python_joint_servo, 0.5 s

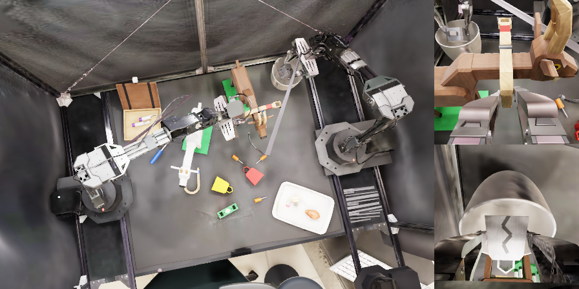R joints -79 5 24 28 62 78, 331 -313 112, -6 42 -90, -99 -17 -1, 51. L joints 20 17 5 -29 20 35, 167 -97 195, 7 -77 -64, -100 -9 0, 13. Camera -89 61 1346, 15 -4 -99, -19 -98 1
right.servo_j([-1.382, 0.092, 0.423, 0.493, 1.085, 1.355])
right.gripper.move(0.051)
left.servo_j([0.353, 0.292, 0.081, -0.509, 0.348, 0.607])
left.gripper.move(0.013)

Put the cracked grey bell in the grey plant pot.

right.servo_j([-1.382, 0.109, 0.440, 0.493, 1.057, 1.343])
right.gripper.move(0.072)
left.gripper.move(0.000)
